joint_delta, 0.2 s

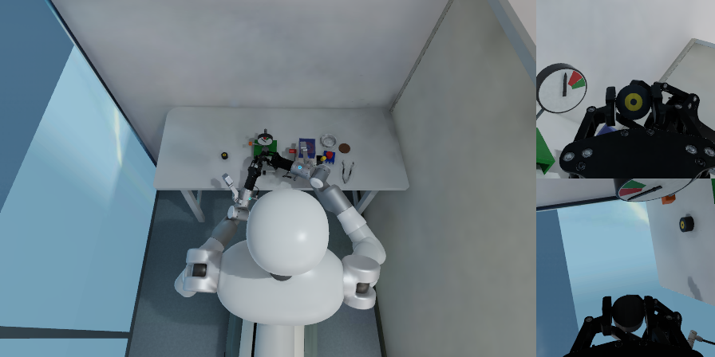R joints 38 21 -43 -82 139 28 -21, 531 85 178, 40 90 -14, -14 -10 -99, 30. L joints -6 20 32 -83 -77 -33 -33, 515 113 176, 79 -29 54, -61 -47 64, 31. Camera -165 26 1303, 46 3 -89, 7 -100 0

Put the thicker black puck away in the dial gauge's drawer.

R500500500500500500499490 L500499500500500499500489
